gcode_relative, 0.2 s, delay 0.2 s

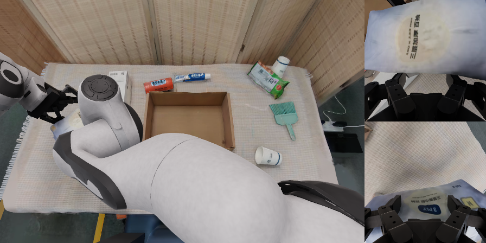R 433 255 216, 3 37 -93, -63 73 27, 76. L 513 351 215, -3 -36 -93, -70 67 -24, 68. Camera 203 -33 852, 40 0 -92, 1 -100 0

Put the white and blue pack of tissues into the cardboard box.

T1 G91 G1 X4.2 Y-25.0 Z-0.2 A0.3 B-0.1 C-1.5 S75.8
T2 G91 G1 X5.8 Y-26.5 Z0.2 A-0.1 B0.0 C-1.5 S67.8
